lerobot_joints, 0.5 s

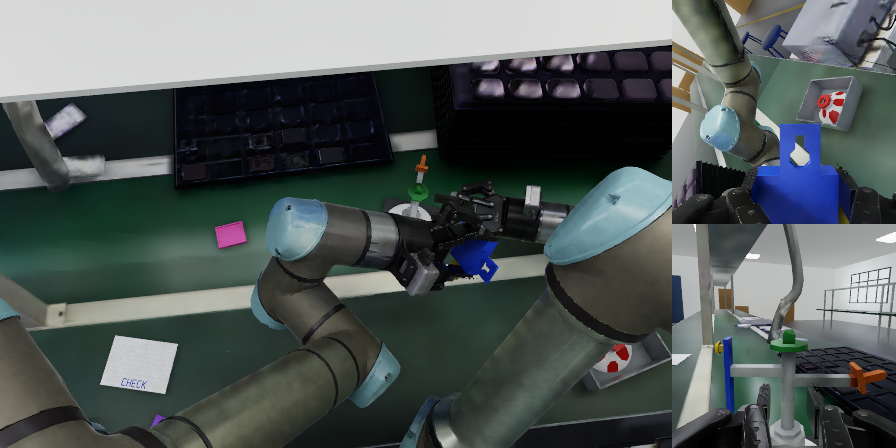R joints 46 -60 113 -67 -26 14, 519 -238 117, 32 94 -10, 94 -33 -1, 32. L joints 36 -78 122 -189 -120 -100, 361 -237 271, 1 -86 -50, -50 43 -75, 63. Camera 72 2 1024, 43 -5 -90, -11 -99 0
{"right_j1.pos": 46.0, "right_j2.pos": -60.4, "right_j3.pos": 112.7, "right_j4.pos": -67.1, "right_j5.pos": -26.0, "right_j6.pos": 14.3, "right_grip.pos": 37, "left_j1.pos": 35.6, "left_j2.pos": -78.1, "left_j3.pos": 122.2, "left_j4.pos": -189.3, "left_j5.pos": -120.1, "left_j6.pos": -99.6, "left_grip.pos": 72}

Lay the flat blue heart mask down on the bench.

{"right_j1.pos": 45.3, "right_j2.pos": -60.0, "right_j3.pos": 110.8, "right_j4.pos": -60.9, "right_j5.pos": -31.0, "right_j6.pos": 15.4, "right_grip.pos": 37, "left_j1.pos": 35.5, "left_j2.pos": -78.1, "left_j3.pos": 122.1, "left_j4.pos": -189.4, "left_j5.pos": -120.0, "left_j6.pos": -99.7, "left_grip.pos": 60}
